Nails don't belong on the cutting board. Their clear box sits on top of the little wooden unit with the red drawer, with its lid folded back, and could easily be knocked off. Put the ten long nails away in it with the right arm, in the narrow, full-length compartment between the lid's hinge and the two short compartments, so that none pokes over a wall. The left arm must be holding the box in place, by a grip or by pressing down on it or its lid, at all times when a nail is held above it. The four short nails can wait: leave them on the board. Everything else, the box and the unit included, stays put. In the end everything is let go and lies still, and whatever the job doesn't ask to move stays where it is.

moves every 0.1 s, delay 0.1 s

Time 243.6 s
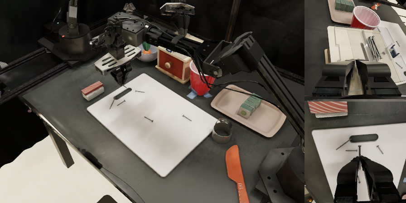C545 R471637407490599504573505568002 L529625463524560424578535551000

L496507498
L496507498
L497506498
R510484507 L497506498
R520468515 L496507498
R533459527 L496507498
R542458535 L497506498
R542467534 L497506498
R538478529 L497506498
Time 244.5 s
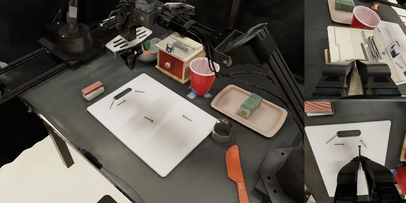C545 R484622417490599504573504568002 L529625463524560424578535551000

R533485523 L496507498
R521493513 L496507498
R522494514 L496507498
R526494517 L497506498
R533493522 L497507498
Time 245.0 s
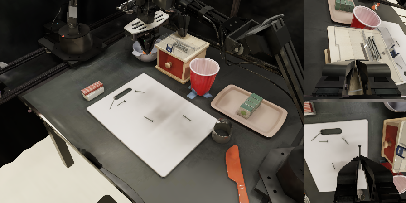C545 R495617426490599504572504569002 L529625463524560424578535551000

R526495517 L496507498
R527497518 L496507498
R527498518 L497506498
R531498521 L497506498
R525499517 L496507498
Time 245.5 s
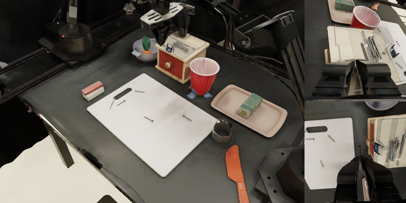C545 R507615435490599504572504569002 L529625463524560424578535551000

R525499519 L496507498
R525500520 L496507498
R527502521 L497506498
R523505518 L497506498
R518512514 L497506498
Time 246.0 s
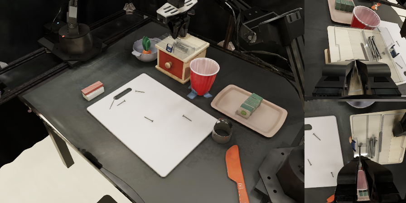C545 R519613443490599505573504568002 L529625463524560424578535551000

R512518510 L496507498
R508521508 L496507498
R507522506 L496507498
R508520505 L497506498
R506519502497499500499 L497506498
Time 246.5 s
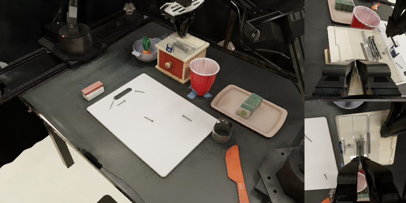C545 R523616447489599506573504568002 L529625463524560424578535551000

R503520500497499500499 L497506498
R501520499497500500499 L496507498
R500518499 L496507498
R500518498 L496507498
R501517499 L497506498
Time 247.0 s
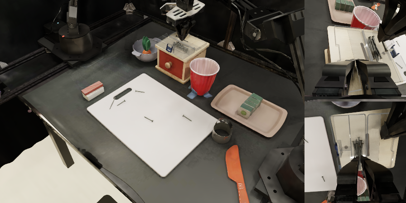C545 R523620448489599505573505568002 L529625463524560424578535551000

R501513499 L497506498
R501509499 L496507498
R501508499 L496507498
R501507499 L496507498
R501507499 L497506498
R500507499 L497506498
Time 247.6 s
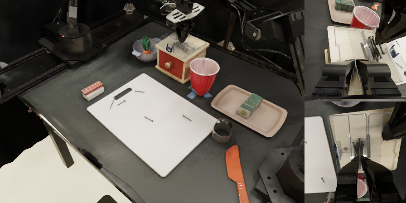C545 R523622448489599505573505568002 L529625463524560424578535551000

R501506499 L497506498
R501505499 L496507498
R500504500 L496507498
R500503500 L497507498
R500502500 L497506498
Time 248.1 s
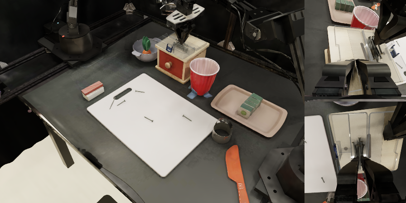C545 R523623447489599504573506568002 L529625463524560424578535551000

L497506498
L496507498
L496507498
L496507498
L497506498
R500500500500500500514 L497507498
R500499500500500500507 L496507498
R500497500 L496507498
R500495501 L497506498
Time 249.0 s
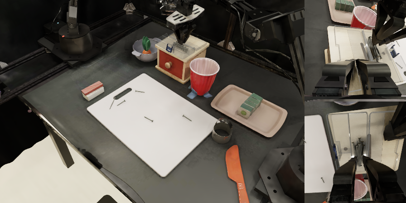C545 R524623447489599503573506568007 L529625463524560424578535551000

R499486501 L497506498
R499476502 L496507498
R488475493501505501500 L496507498
R477478485500509501500 L497506498
R477483485500507501500 L497506498
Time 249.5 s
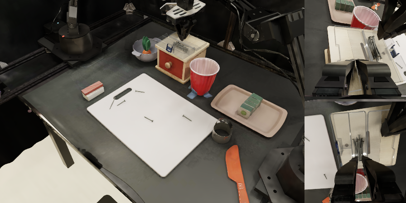C545 R523617446489599502577507563007 L529625463524560424578535551000

R469490481501507501512 L497506498
R467497479501510501512 L496507498
R463499475500512501507 L496507498
R472497480500508501500 L497506498
R472498479501507501500 L497506499
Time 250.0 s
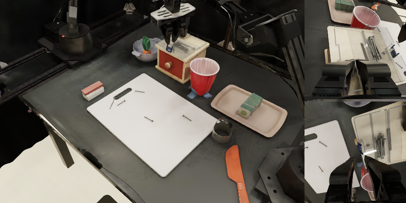C545 R510617438489599502585508552018 L529625463524560424578535551000

R471501478501510501500 L497506498
R467502475500512502500 L496507498
R472497479501508502500 L496507498
R472499479501508502500 L497506498
R471502479501510501500 L497506498
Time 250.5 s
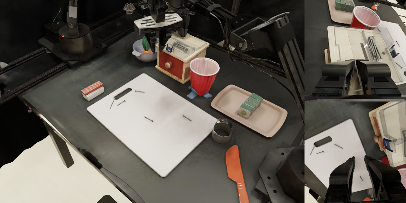C545 R499621430489599503592509538018 L529625463524560424578535551000

R467505476500512501500 L496507498
R473505480500508501500 L497507499
R473509481500508501500 L496507498
R471510481501510501500 L496507498
R468514478500512501500 L497506498
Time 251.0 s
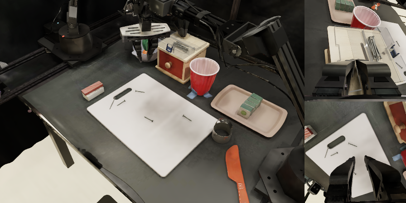C545 R489625422489599504597510522018 L529625463524560424578535551000

R473510481500507501500 L497506498
R472510481501507501500 L496507498
R472512482501510502500 L496507498
R468516480500512502500 L497506498
R474510483500508501500 L497506498
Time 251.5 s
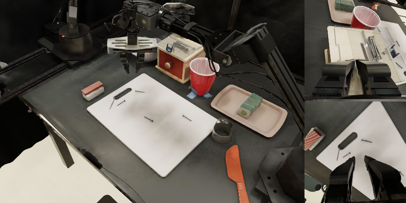C545 R478632415489599504599511505018 L529625463524560424578535551000

R475512483501508501500 L497506498
R474516483501510501500 L497507499
R471521481500512502500 L496507498
R477515484501508501500 L496507498
R482515487501508501500 L496507498
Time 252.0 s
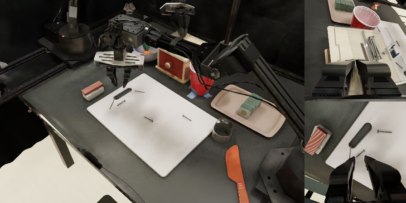C545 R469641407489599504599511490018 L529625463524560424578535551000

R485515491501509502500 L497506498
R486517493501509502500 L497506498
R490516493500508501500 L496507498
R492512493500505500500 L496507498
R495511494 L496507498
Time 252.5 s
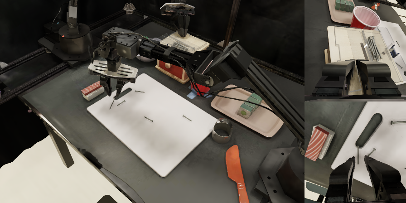C545 R465648406488599505597513478018 L529625463524560424578535551000

R496509496 L497506498
R496508496 L497506498
R497508495 L496507498
R498507496 L496507498
R498508496 L497506498
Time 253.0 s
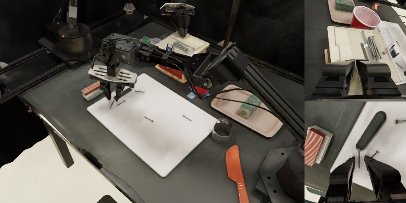C545 R464652406488599505596513477018 L529625463524560424578535551000

R498508496 L497506498
R498505496 L497506499
R498504496 L496507498
R498504495 L496507498
R498504495 L497506498
R498504495 L497507498
R498503495 L496507498
R498503495 L496507498
R498503495 L497506498
R498503495 L497506498
R498503495 L496507498
R498503495 L497507498
R498502496 L497506498
R498503495 L497506498
R499503495 L496507498
R499502495 L496507498
R498501496500500500482 L496507498
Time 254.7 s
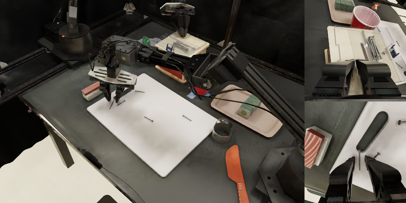C545 R464653406487599505596514477019 L529625463523560424578535551000

R498502496500500499482 L497506498
R498502496500500499493 L497506498
R499502496 L497506498
R498495496 L496507498
R498490496 L496507498
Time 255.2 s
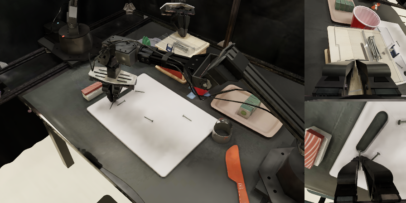C545 R464653406488599505596513476002 L529625463523560424578535551000

R499476497501494500499 L497506498
R499465500502490500499 L497506498
R501453504504484502499 L496507498
R503445507505481503499 L496507498
R502454508505487503499 L497506498
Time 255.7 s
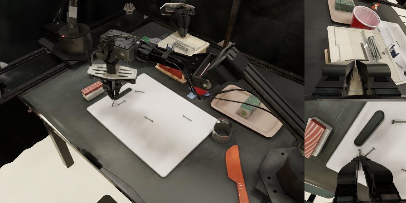C545 R466645404490599503599510494002 L529625463523560424578535551000

R500466507504495503499 L497506498
R500477507503499503499 L497506498
R499480506503500503499 L496507498
R499479507503500503499 L496507498
R499479506503500504499 L497506498
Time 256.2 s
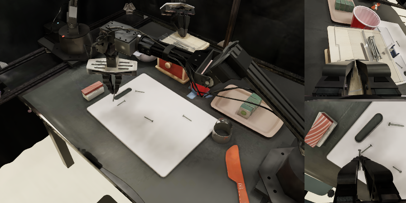C545 R466641404490599504599510498002 L529625463523560424578535551000

R499483506502500503499 L497506498
R500491504 L497507499
L496507498
L496507498
L496507498
